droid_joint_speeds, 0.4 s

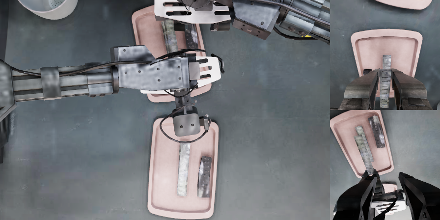R joints -23 20 -19 -1 89 67, 177 -51 180, -1 -3 -100, 0 -100 3, 34. L joints 9 30 -12 12 71 83, 114 -9 71, 17 2 -98, -20 98 -2, 17. Camera -8 -11 854, 5 3 -100, 2 -100 -3

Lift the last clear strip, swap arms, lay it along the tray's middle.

[0.01, -0.01, 0.01, 0.00, 0.00, 0.01, 0.46, 0.04, 0.07, 0.07, 0.01, -0.14, -0.03, 0.83]
